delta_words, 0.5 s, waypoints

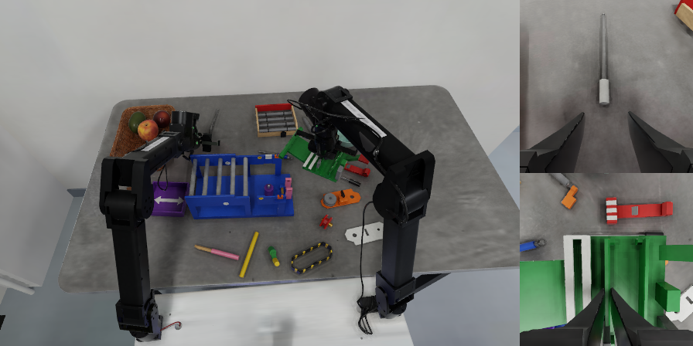R 178 704 540, 14 98 16, 86 -4 -51, 5. L -218 800 687, 12 74 67, 99 -1 -16, 41. Camera 865, -1 82 57, 100 1 0

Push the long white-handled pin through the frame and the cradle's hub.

R left 50 up 22 near 19 tipaway 1 ccw 15 tipright 1 close 5 L left 1 down 10 away 3 tipaway 0 close 1
